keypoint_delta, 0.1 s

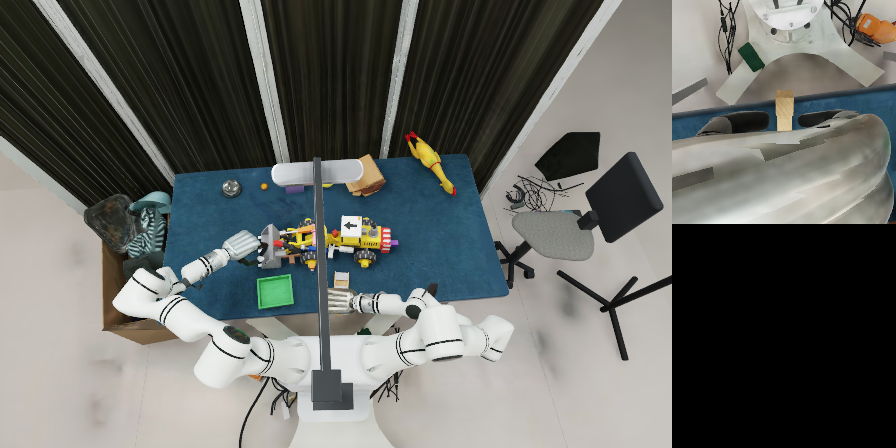R 4 1290 347, 0 100 -1, -100 1 6, 26, tips -6 90 122, -20 114 148, -18 82 83, -33 77 73, -53 77 67. L -264 1251 508, 42 90 -12, 59 -17 79, 17, tips -5 96 132, 14 111 157, 19 77 104, 39 77 99, 54 76 80. Camera 1356, 0 89 45, 100 0 0

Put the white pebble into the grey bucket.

R500500500505500499494500500t500500500 L485501511501496494526489517t500500500i500500500r500500500
